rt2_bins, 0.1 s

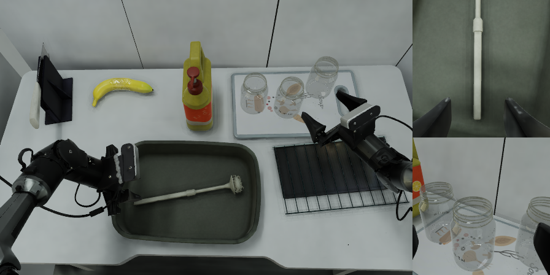R 449 -233 153, 83 54 -15, 55 -83 3, 98. L 249 207 124, 8 -42 -91, -98 -19 0, 45. Camera -5 0 869, 46 6 -89, 3 -100 -5

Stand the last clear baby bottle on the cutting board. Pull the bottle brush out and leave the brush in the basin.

0 127 128 129 128 128 128 0 128 128 129 128 128 128 141
